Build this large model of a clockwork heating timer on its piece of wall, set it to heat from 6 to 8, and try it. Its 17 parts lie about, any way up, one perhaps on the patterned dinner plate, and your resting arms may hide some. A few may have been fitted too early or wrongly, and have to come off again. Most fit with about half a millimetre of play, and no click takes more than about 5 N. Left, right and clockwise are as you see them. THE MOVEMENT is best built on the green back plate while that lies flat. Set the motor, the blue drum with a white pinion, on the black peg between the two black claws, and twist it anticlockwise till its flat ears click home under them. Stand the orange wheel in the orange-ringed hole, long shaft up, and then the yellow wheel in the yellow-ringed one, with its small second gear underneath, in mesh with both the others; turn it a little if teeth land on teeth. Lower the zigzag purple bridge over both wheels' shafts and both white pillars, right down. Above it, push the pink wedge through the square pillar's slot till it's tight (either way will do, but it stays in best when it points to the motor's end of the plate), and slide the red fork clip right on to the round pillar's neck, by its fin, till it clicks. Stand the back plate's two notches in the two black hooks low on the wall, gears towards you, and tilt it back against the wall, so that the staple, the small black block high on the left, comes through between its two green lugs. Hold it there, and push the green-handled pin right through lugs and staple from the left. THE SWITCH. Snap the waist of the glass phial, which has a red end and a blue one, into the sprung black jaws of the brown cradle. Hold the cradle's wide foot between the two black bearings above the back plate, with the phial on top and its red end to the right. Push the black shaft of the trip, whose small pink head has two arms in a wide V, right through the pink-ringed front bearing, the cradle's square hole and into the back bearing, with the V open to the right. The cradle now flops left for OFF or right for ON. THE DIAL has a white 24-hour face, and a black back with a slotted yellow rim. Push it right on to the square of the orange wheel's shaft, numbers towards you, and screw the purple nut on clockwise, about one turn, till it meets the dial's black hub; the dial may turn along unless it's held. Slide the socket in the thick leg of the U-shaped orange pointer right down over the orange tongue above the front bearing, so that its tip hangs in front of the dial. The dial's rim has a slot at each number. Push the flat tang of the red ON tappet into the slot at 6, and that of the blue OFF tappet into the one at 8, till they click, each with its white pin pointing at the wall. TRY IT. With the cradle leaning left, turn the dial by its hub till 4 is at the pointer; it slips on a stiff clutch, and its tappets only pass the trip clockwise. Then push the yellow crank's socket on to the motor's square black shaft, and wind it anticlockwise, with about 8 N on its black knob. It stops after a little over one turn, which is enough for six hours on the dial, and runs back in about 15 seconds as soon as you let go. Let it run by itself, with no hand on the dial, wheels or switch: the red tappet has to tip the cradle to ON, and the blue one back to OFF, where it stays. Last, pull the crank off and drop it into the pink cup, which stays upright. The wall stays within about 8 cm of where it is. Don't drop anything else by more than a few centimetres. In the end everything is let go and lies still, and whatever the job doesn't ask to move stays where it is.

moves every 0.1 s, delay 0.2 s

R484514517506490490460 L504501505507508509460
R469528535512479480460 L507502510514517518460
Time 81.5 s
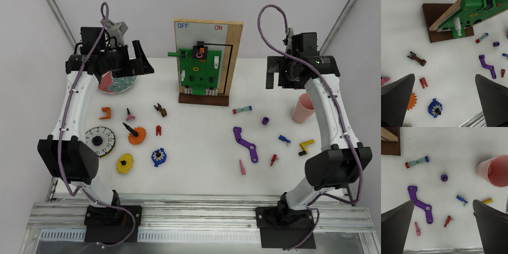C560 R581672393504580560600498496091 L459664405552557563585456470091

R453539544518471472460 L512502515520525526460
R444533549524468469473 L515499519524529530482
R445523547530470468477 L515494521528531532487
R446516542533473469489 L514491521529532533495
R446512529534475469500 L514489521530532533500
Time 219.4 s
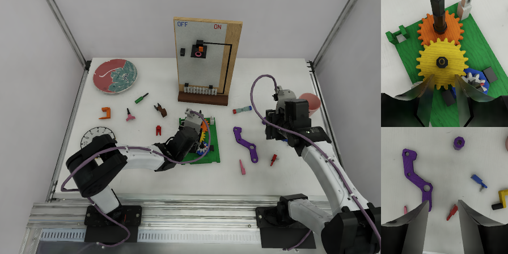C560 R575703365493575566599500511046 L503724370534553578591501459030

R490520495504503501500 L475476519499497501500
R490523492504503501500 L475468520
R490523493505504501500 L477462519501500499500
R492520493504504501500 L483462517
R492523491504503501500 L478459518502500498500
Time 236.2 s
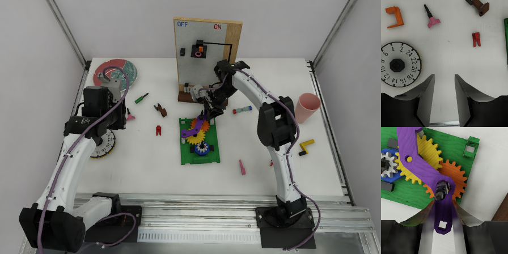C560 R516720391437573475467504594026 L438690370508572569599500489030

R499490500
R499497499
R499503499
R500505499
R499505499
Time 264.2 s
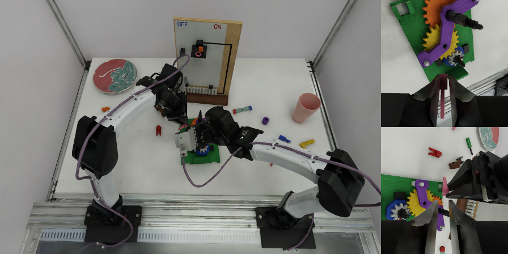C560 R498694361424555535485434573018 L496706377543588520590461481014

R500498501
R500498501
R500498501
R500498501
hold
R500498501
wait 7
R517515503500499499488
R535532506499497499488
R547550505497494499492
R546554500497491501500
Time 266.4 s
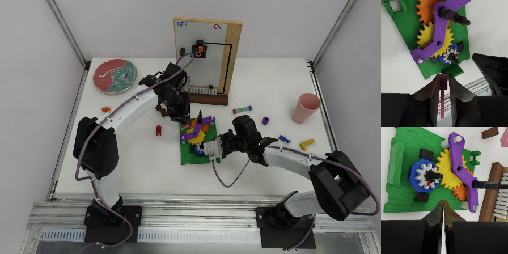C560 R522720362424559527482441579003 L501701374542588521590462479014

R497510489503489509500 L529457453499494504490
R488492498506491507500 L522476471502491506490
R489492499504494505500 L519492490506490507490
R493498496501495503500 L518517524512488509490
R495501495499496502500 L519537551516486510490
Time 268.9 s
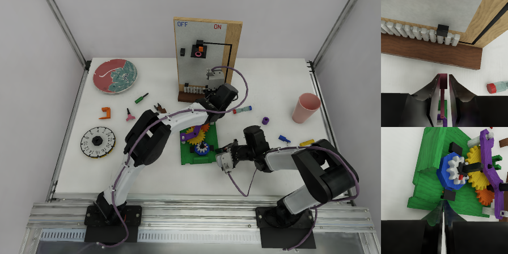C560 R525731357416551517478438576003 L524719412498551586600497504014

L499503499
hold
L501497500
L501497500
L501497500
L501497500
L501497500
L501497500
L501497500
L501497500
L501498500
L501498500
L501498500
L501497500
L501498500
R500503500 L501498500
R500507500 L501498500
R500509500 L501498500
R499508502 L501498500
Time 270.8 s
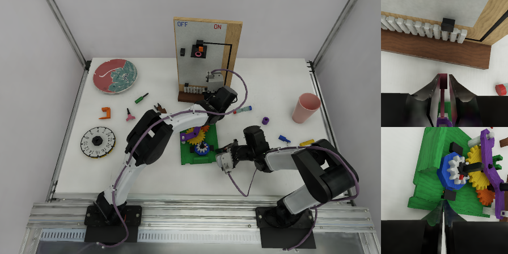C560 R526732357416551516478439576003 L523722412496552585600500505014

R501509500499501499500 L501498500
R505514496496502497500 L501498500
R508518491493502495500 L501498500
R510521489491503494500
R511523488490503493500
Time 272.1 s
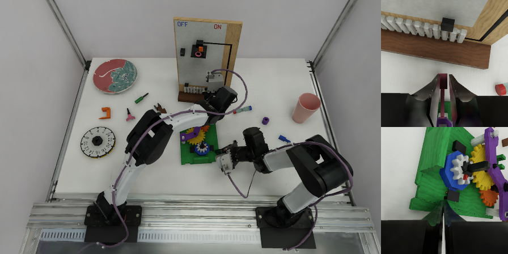C560 R525733357415550517478438575003 L523722412496552585600500505014

R515532482486504490500
R515532482486504490500
R516532482486504490500
R516532482486504490500
R516532481485504490500
R516532481485504490500
R516532481486504490500 L500499497
R516532481486504490500 L500499494
R516532481486504490500 L500499493
R516532481485504490500 L500499494
R516532482485504490500 L498501495
R516532482485504490500 L498503495
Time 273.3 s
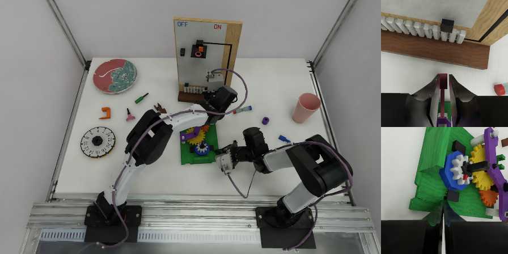C560 R525733357415550517479438575002 L523721412496552586600499505014

R516532481485504490500 L498504495
R515532481485504490500 L498504495
R516532481485504490500 L498504495
R516532482485504490500 L498504495
R516532481485504490500 L499502497
R516532481485504490500 L500501498
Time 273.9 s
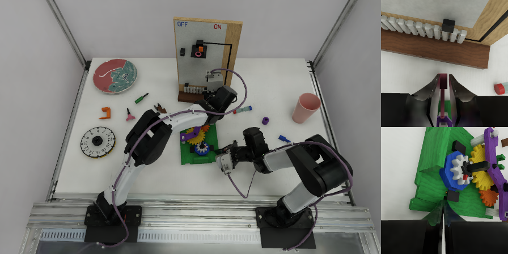C560 R525733357415550517479438575002 L522722412496552585600499505014

R516532481485504490500
R516532481485504490500
R516532481485504490500
R516532481485504490500 L500500497
R516532482485504490500 L499500495
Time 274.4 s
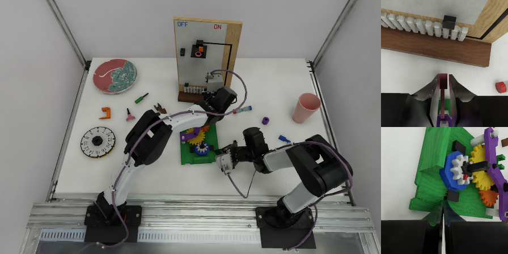C560 R525733357415550517479438575002 L523722411496552585600499505014

R516532481485504490500 L500500494
R516532481485504490500 L501498494
R516532481485504490500 L501498496
R516532481485504490500 L501499496
R516532481485504490500 L502500497
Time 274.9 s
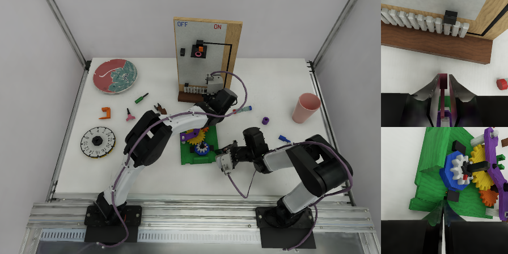C560 R525733357415550517479438575002 L522722410495552585600499506014

R516532481485504490500 L503500497
R516532482485504490500 L503501497
R516532481485504490500 L503501497
R516532481485504490500 L503501497
R516532481485504490500 L503501497
R516532481485504490500 L500500500500500500490
R516532481485504490500
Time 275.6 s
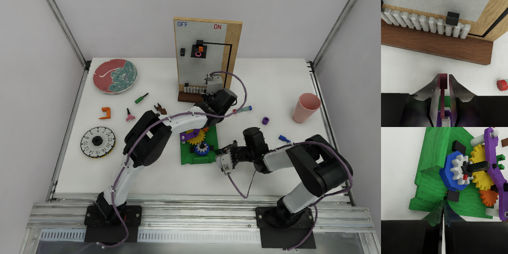C560 R525733357415550517479438575002 L522722410494551586600499507014

R516532481485504490500
R516532481485504490500
R516532481485504490500 L501501499
R516532481485504490500 L501502498
R516532481485504490500 L502502498499501500490
R516532481485504490500 L503503497
R516532481485504490500 L503504494498502500490
R516532481485504490500 L504505492498502500490
R516532481485504490500 L504506489497503500490
R516532481485504490500 L504507487497503501490
R516532481485504490500 L505508484496503501490
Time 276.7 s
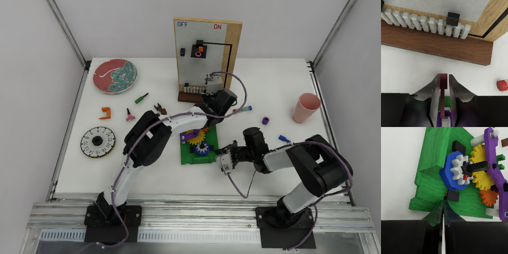C560 R525733357415550517479438575002 L522722410494551586600499507014

R516532481485504490500 L506509481495504502490
R516532481485504490500 L506510479495505503490
R516532481485504490500 L507511477494506503490
R516532482485504490500 L509512474493506503490
R516532482486504489500 L511513473492507503490
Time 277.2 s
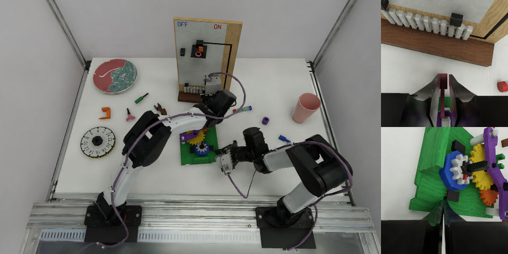C560 R525733357415550517479438575002 L521721409493549587600498509014

R516532482486504489500 L512514471492507503490
R516532483486504489500 L513515469491508504490
R517532483486504489500 L513516469491508504490
R517532483486505489500 L514517470491509504490
R517532483486505489500 L514519471490509504490
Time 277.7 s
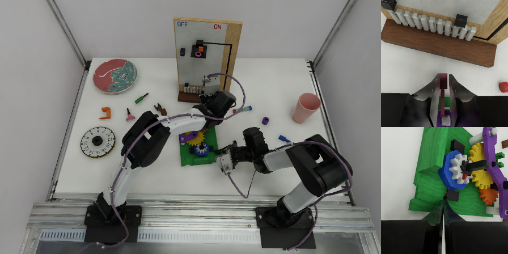C560 R525733357415550516478438575002 L520720409491548587599498511014

R517532483486505489500 L500500500500500500490
R517532483486505489500 L500500500
R517532483486505489500 L501502499
R517532483486505489500 L503502498
R517532483486505489500 L502503503
R517532483486505489500 L502503507
R517532483486505489500 L502503509
R517532483486505489500 L504505509498502500490
R517532483486505489500 L506508509497503500490
R517532483486505489500 L506509508496503500490
R517532483486505489500 L505513508495504501490
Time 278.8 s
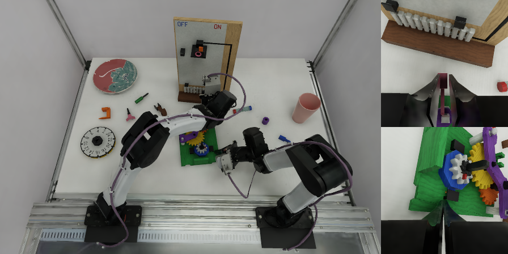C560 R525733357415550516478438575002 L520719408491547588599497511014

R517532483486505489500 L504518507495504502490
R517532483486505489500 L504521507494503503490
R517532483486505489500 L502520507495502503490
R517532483486505489500 L501520508496502503490
R517532483486505489500 L498521507496501503490
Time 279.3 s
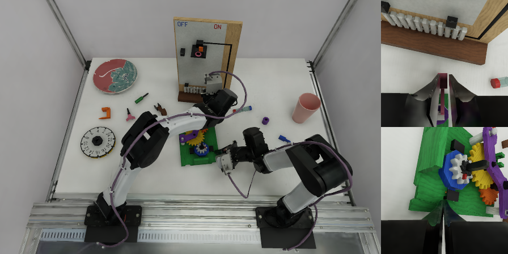C560 R525733357415550516478438575002 L522718408495549587600496508014

R517532483486505489500 L498520507497501503490
R517532483486505489500 L498520507497501503490
R517532483486505489500 L498520507497501503490
R517532483486505489500 L498519507497500503490
R517532483486505489500 L497516505497500502490
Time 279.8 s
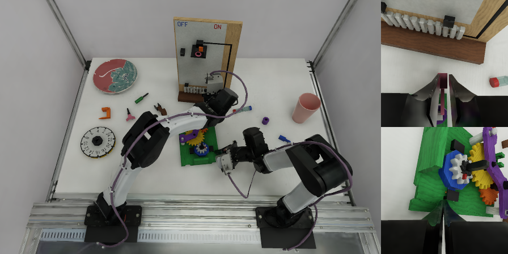C560 R525733357415550516478438575002 L523719408496550587600497506014

R517532483486505489500 L497509503
R517532483486505489500 L496504502
R517532483486505489500 L496504502
R517532483486505489500 L496504501
R517532483486505489500 L496503501
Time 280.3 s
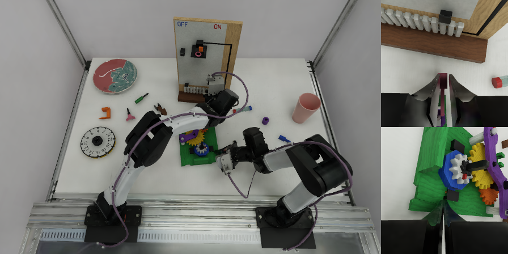C560 R525733357415550516478438575002 L524722409497551586600498505014

R517532483486505489500 L496503500
R517532483486505489500 L496503500
R517532483486505489500 L496503500
R517532483486505489500 L496503500
R517532483486505489500 L497502500
R517532483486505489500 L497502500
R517532483486505489500 L498502499
R517532483486505489500 L498501499
R517532483486505489500 L498501499
R517532483486505489500 L498501499
R517532483486505489500 L498501499
R517532483486505489500 L498501499
R517532483486505489500 L500499499499500501490
R517532483486505489500 L501497499499501500490
R517532483486505489500 L499498498498501500490
R517532483486505489500 L498499497497500500490
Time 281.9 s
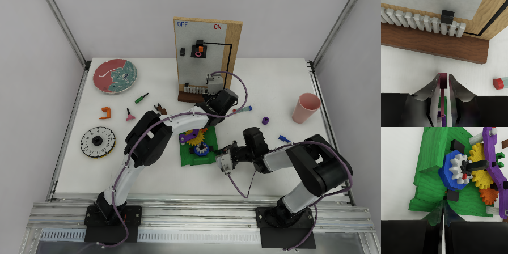C560 R525733357415550516478438575002 L523722409496552585600498506014

R517532483486505489500 L497500495497500500490
R517532483486505489500 L496500494496500500490
R517532483486505489500 L499499494497501499490
R517532483486505489500 L500498495
R517532483486505489500 L502497495
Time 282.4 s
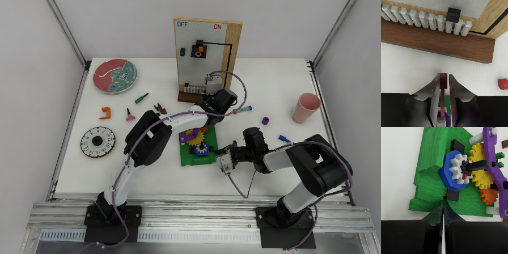C560 R525733357415550516478438575002 L522723409494554584600499507014

R517532483486505489500 L502497495
R517532483486505489500 L503496495
R517532483486505489500 L503496495
R517532483486505489500 L503496495
R517532483486505489500 L503496496
R517532483486505489500 L503496496
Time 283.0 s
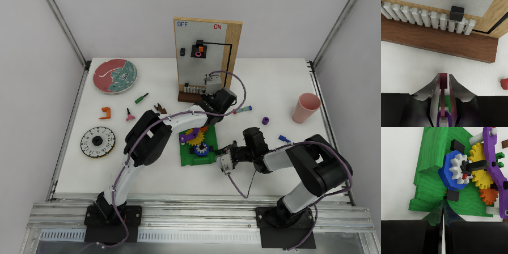C560 R525733357415550516478438575002 L521724409494555583600500508014

R517532483486505489500 L503495496
R517532483486505489500 L503495496
R517532483486505489500 L501495497
R517532483486505489500 L500495498
R517532483486505489500 L500495498
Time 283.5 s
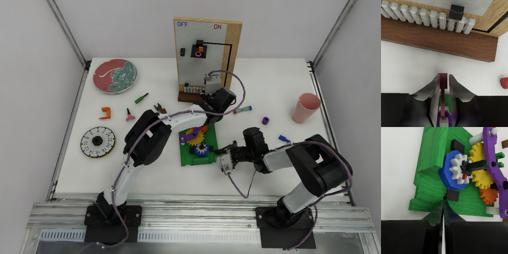C560 R525733357415550516478438575002 L521724409495556583600499507014

R517532483486505489500 L501495498
R517532483486505489500 L501495499
R517532483486505489500 L501495500
R517532483486505489500 L501495502
R517532483486505489500 L501496503
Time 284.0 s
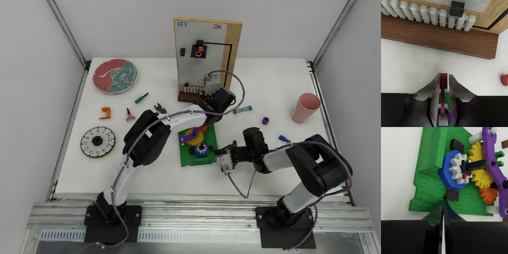C560 R525733357415549516478438575002 L521724408496558582600499506014

R517532483486505489500 L501496503
R517532483486505489500 L500496504
R517532483486505489500 L501496503
R517532483486505489500 L501496503
R517532483486505489500 L500496503
R517532483486505489500 L500496503
R517532483486505489500 L500496504
R517532483486505489500 L500496504
R517532483486505489500 L501497501
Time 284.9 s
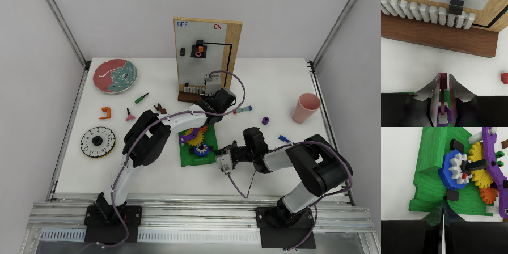C560 R525733357415549516478438575002 L521724407495558582600500506014

R517532483486505489500 L501497498
R517532483486505489500 L502498495
R517532483486505489500 L502498493
R517532483486505489500 L502499491
R517532483486505489500 L502499490
R517532483486505489500 L503500490499500499490
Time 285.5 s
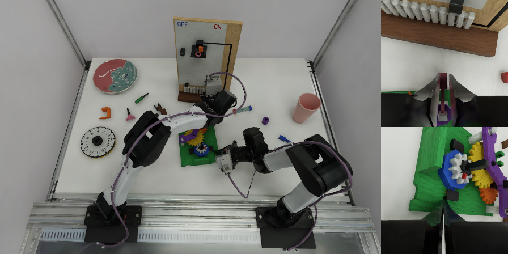C560 R525733357415549516478438575002 L521724406495556583600500506014

R517532483486505489500 L503501489498501499490
R517532483486505489500 L504502487497501499490
R517532483486505489500 L505504485496502499490
R517532483486505489500 L506505482495503500490
R517532483486505489500 L506506480495503500490
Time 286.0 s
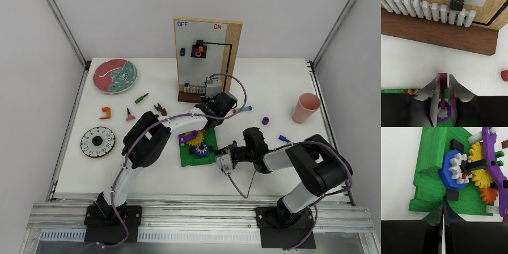C560 R525733357415549516478438575002 L521723405494555583600500507014

R517532483486505489500 L507506481495503500490
R517532483486505489500 L507506481494504500490
R517532483486505489500 L508506483494504500490
R517532483486505489500 L508506483494504500490
R518532483486505489500 L508506483494504499490
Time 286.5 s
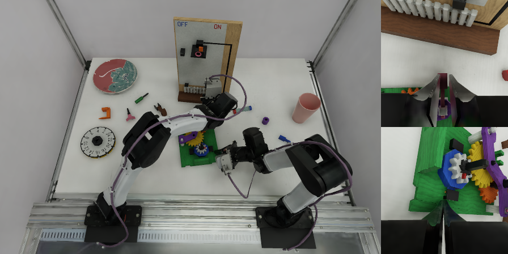C560 R525733357415549516478438575002 L520723405493554584600501508014

R517532483486505489500 L508506483494504499490
R517532483486505489500 L507506484494504500490
R517532483486505489500 L507507486494504500490
R517532483486505489500 L507507487495504500490
R517532483486505489500 L507507488495504500490
R517532483486505489500 L507507488495504500490
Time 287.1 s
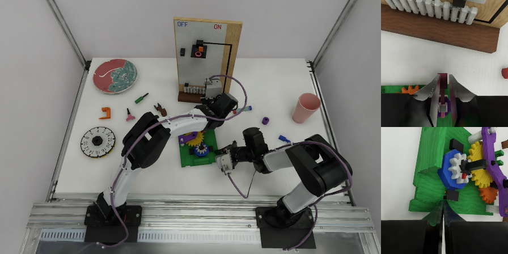C560 R525733357415549516478438575002 L520723404493555583600501509014

R518532483486505489500 L504502496498502500490
R518532483486505489500 L500496504502499499490
R517532483486505489500 L500496504
R517532483486505489500 L501497503
R517532483486505489500 L501497503
R517532483486505489500 L501497503
R518532483486505489500 L501497503
R518532483486505489500 L501497503
R517532483486505489500 L501497503
R517532483486505489500 L501497503
R517532483486505489500 L501497503
R518532483486505489500 L501497503
R518532483486505489500 L501497503
R517532483486505489500 L501497503
R517532483486505489500 L501497503
R518532483486505489500 L501497503
R518532483486505489500 L501497502
R517532483486505489500 L501497503
R517532483486505489500 L501497502
R517532483486505489500 L501497502
R517532483486505489500 L501498502
R517532483486505489500 L501498502
R517532483486505489500 L501498502
R517532483486505489500 L501498502
R517532483486505489500 L501498502
R517532483486505489500 L501498502
R517532483486505489500 L501498502
R517532483486505489500 L501499503502499499490
R517532483486505489500 L500500503
R518532483486505489500 L501502500501499500490
R517532483486505489500 L502504496500500501490
R517532483486505489500 L503505493498501501490
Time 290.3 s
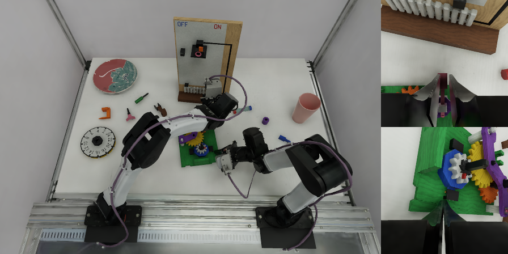C560 R525733357415549516478438575002 L520723404492554584600500509014

R517532483486505489500 L503507491498502501490
R517532483486505489500 L503508490497502501490
R517532483486505489500 L504510487496503502490
R517532483486505489500 L504512485495504502490
R517532483486505489500 L505512484494504502490
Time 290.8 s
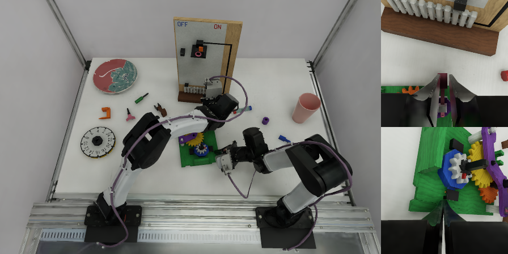C560 R525733357415549516478438575002 L520722404491552585599501510014

R517532483486505489500 L504512485494504501490
R518532483486505489500 L504512486494504501490
R518532483486505489500 L504512487494504501490
R517532483486505489500 L504512487494504501490
R517532483486505489500 L504512488494504501490
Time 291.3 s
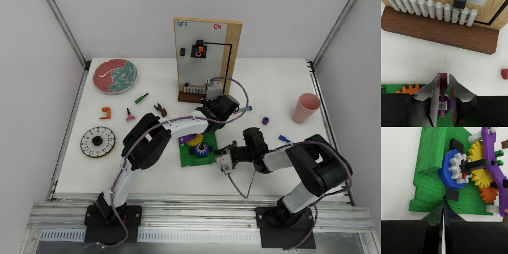C560 R525733357415549516478438575002 L520722403491552585599501510014

R517532483486505489500 L504512488494504501490
R517532483486505489500 L504511489494503501490
R518532483486505489500 L503511490494503501490
R518532483486505489500 L503510491495503500490
R518532483486505489500 L502510493495502501490
R517532483486505489500 L502509494496502501490
